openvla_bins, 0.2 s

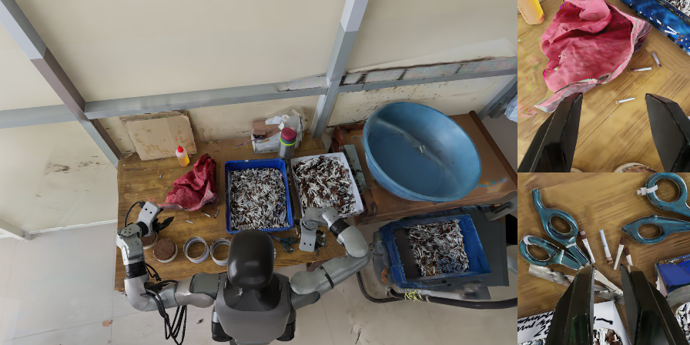R 174 230 1137, -2 51 86, -98 -18 9, 17. L -327 149 1077, 47 -30 83, 81 52 -27, 47. Camera 1166, 2 -48 -88

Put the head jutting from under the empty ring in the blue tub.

128 130 132 130 126 123 51 128 128 128 128 128 128 147
